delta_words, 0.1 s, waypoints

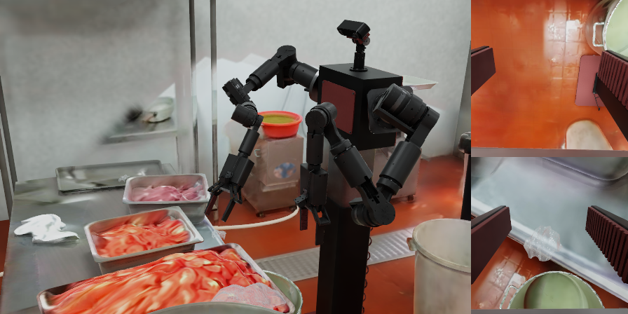R -67 764 1511, -41 77 -48, -76 1 65, 68. L 223 725 1294, 1 100 -1, -34 2 94, 86. Camera 845, 0 34 94, 100 0 0

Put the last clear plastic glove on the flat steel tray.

R right 10 down 8 tipnear 2 cw 3 tipleft 2 close 1 L tipaway 0
